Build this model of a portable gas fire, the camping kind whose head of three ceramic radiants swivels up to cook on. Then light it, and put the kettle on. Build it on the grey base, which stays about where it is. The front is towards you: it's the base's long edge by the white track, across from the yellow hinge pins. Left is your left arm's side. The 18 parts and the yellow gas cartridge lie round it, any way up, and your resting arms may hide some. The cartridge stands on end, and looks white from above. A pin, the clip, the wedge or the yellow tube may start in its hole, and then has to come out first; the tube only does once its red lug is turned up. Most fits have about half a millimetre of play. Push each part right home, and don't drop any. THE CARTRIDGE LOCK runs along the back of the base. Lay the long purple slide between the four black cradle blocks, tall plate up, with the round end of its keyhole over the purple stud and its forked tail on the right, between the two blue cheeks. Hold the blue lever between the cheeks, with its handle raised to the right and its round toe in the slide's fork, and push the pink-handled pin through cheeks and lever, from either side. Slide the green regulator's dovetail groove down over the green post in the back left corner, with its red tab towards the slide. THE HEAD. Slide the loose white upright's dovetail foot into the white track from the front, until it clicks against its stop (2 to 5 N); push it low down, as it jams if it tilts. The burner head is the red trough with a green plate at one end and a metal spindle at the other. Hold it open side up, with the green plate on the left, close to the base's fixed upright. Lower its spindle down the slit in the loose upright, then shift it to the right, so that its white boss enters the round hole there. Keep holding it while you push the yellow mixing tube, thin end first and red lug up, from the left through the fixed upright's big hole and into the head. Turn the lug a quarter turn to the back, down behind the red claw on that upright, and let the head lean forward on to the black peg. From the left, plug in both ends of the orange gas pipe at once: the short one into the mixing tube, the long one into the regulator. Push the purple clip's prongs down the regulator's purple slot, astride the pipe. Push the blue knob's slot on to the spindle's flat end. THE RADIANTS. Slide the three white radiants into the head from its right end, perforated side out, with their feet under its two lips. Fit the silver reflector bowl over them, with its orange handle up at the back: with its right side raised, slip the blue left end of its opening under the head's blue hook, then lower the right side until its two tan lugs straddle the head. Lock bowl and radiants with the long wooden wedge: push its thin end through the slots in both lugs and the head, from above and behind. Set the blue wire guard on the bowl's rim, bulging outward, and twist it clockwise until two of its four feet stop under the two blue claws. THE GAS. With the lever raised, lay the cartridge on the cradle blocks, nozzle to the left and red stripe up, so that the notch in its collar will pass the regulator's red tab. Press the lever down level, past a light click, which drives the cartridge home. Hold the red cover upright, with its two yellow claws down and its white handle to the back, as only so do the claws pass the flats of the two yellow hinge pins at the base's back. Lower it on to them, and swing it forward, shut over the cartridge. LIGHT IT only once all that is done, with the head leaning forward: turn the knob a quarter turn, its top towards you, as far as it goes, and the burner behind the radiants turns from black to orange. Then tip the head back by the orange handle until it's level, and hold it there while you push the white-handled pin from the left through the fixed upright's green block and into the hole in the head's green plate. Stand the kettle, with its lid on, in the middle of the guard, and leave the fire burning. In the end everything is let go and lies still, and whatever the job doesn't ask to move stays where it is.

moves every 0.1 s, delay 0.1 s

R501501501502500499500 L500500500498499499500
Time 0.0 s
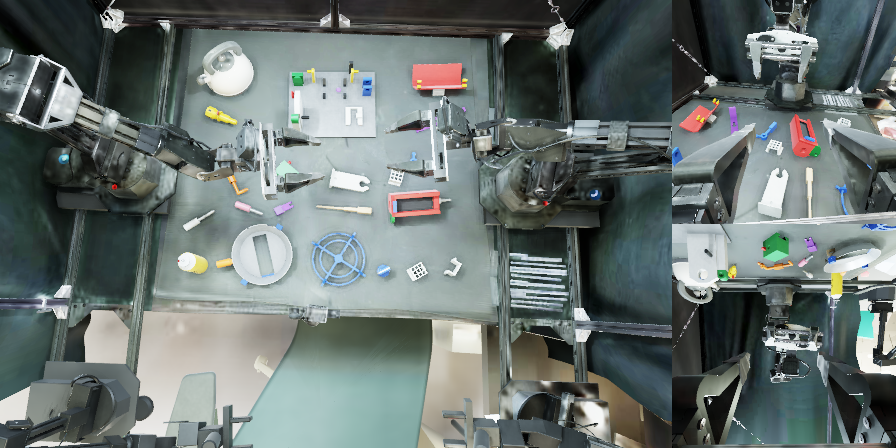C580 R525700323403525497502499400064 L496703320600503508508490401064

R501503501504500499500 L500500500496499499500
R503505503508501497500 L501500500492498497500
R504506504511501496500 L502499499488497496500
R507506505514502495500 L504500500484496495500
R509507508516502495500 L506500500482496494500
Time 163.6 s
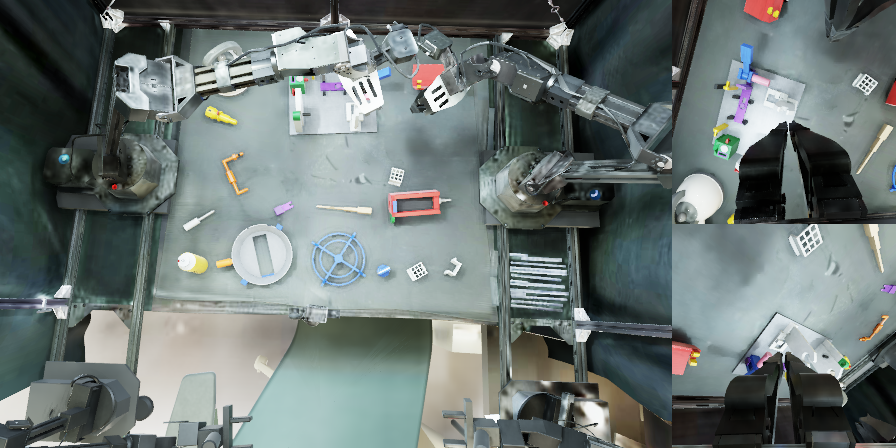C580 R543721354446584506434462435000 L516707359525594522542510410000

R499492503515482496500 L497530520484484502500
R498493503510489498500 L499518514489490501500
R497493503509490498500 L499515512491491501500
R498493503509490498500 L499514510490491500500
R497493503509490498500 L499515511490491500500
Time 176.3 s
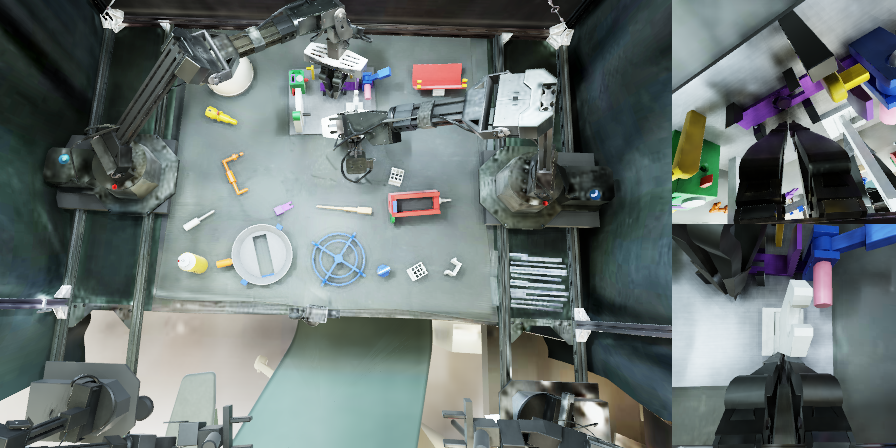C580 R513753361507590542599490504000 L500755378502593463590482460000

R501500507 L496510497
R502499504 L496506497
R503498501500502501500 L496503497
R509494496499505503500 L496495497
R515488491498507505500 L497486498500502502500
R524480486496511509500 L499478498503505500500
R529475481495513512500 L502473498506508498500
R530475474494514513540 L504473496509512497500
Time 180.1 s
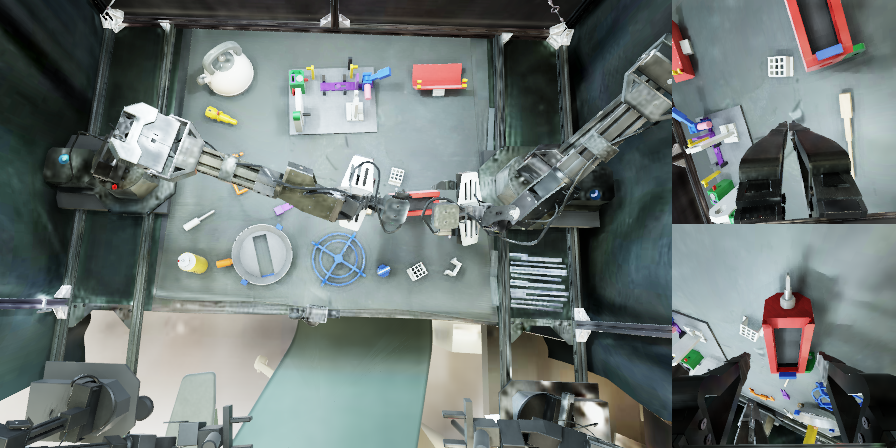C580 R556737304447579529505538408063 L520732315538583541480551416000

R506507499502498498500 L506502490510512497500
R506507499502498498500 L506502488509511497500
R506507499502498498500 L505502487509512498500
R505505499 L504502489509512498500
R503503499 L504504492509511498500
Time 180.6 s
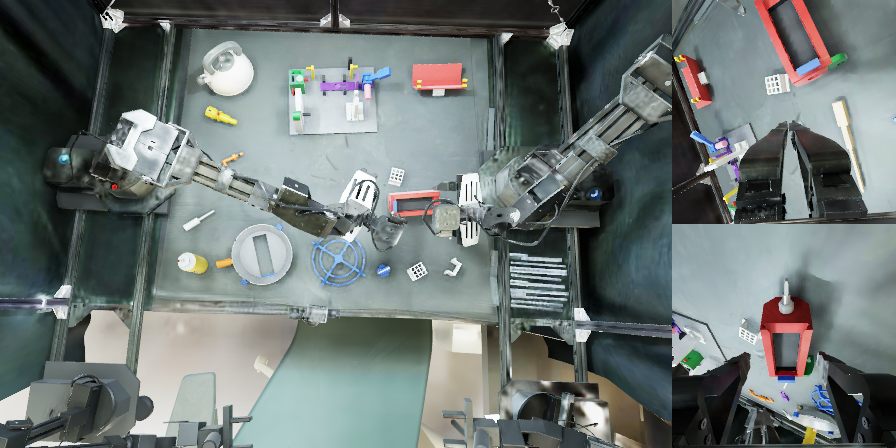C580 R557738304447579530506539408063 L523733311548576543469561427000

R501502500 L503502494506508498500
L503502495507510498500
L503502495509512497500
L503500495508511497500
L502496495506508497500
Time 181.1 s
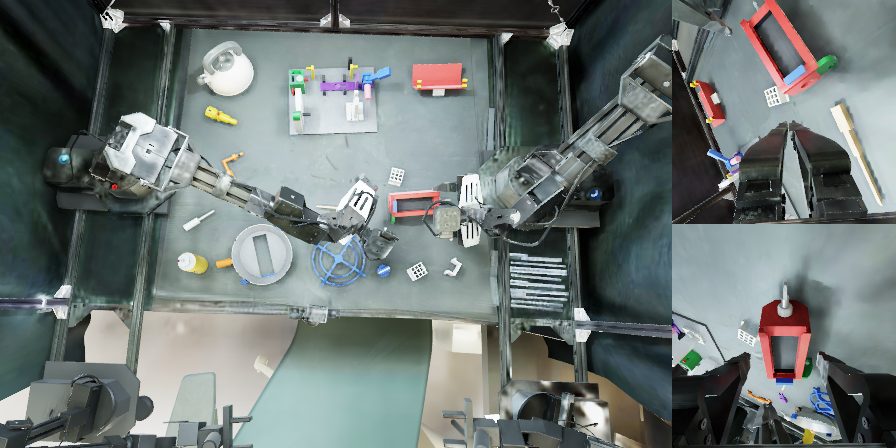C580 R557739304447579530507540408063 L524736309556570543459569440000

L501494496503504498500
L501492497
L500492499
L500492499
L500492499
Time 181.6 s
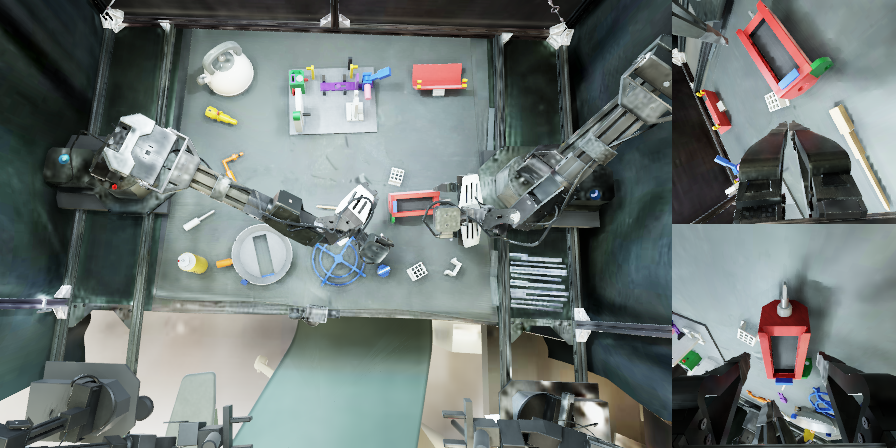C580 R557739304447579530507539408063 L525737308559568543457572445000

L500494499
L500497498
hold
hold
hold
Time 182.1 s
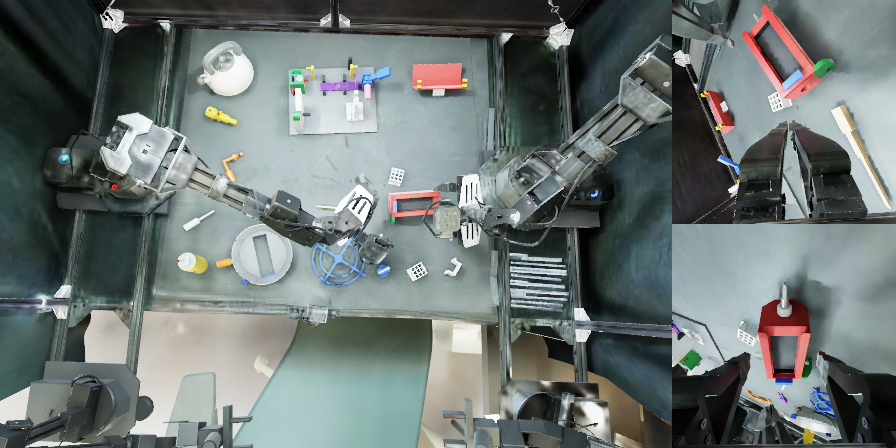C580 R557739304447579530507539408063 L525735308560568543457572445000

hold
R499501501
R498503502
R495508504
R494511506
R493512506
R493511505
R494509505
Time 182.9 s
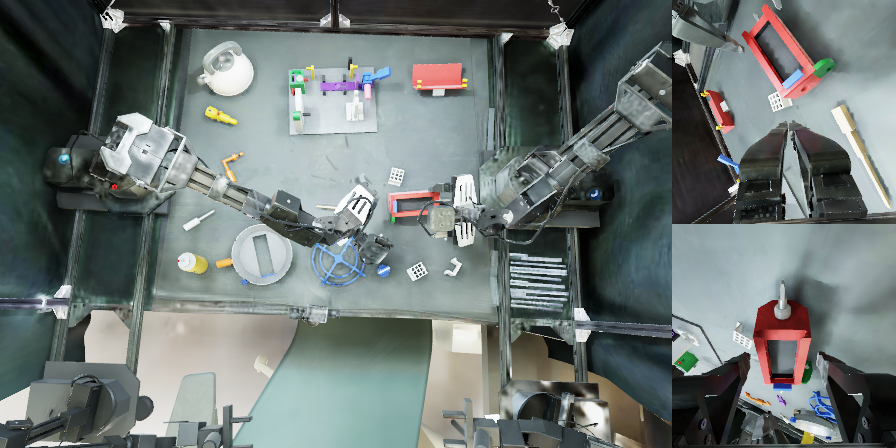C580 R555742305447579530508539408063 L525735308560568543458572445000

R496507505
R497507505
R497507505
R497507505
R498505504
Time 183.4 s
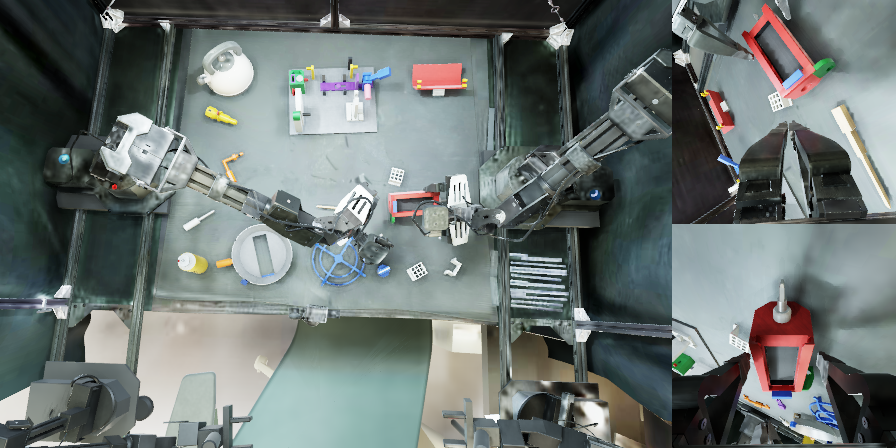C580 R553745306447579529508539408063 L525735308560568543458572445000

R499504504
R499502503
R500501503
R501501503
R501501503
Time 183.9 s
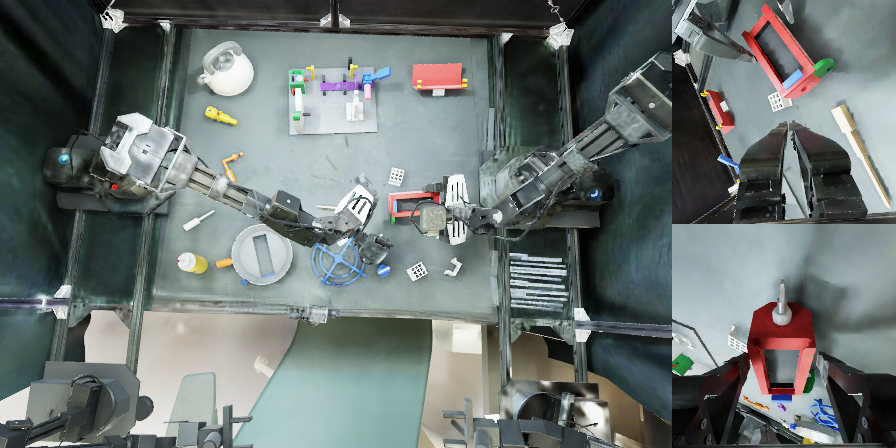C580 R552747306447579530508539408063 L525735308560568543458572445000

R501501503
hold
hold
R500500501500501500460
R500500500500501500460
R500500500500500500460
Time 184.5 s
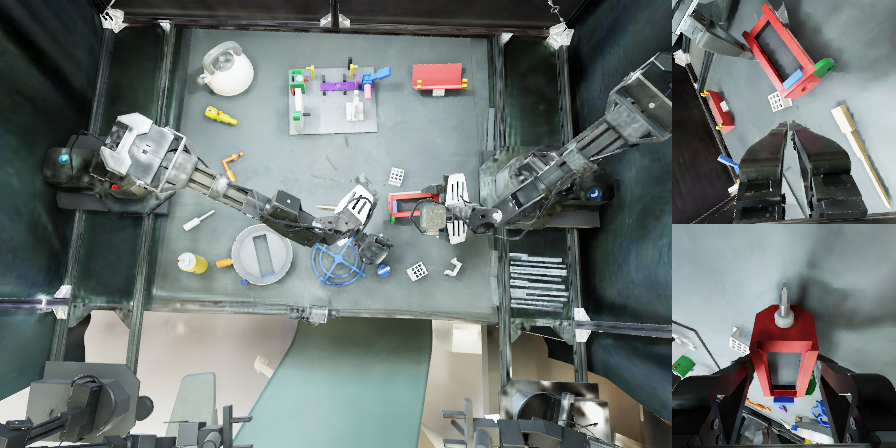C580 R552747307447579530507539408052 L525735308560568543458572445000

R500500500500500500460
R500500500500500500460
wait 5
L497500502498499500500
L494501503497499501500
L484503508494498503500
L475505514493497505500
